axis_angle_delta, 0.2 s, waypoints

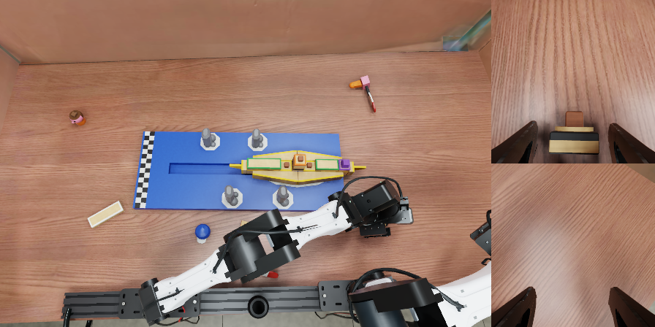R 113 -520 193, 38 -44 -82, -76 -65 0, 57. L 186 -353 25, -3 -69 -72, -100 5 0, 57. Camera 32 32 909, 36 -1 -93, -4 -100 0

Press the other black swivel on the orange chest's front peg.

right gripper: 5.8
left position: 0.0 0.1 -0.4; rotation: 0.19 0.49 -0.85 0.7; gripper: 5.7
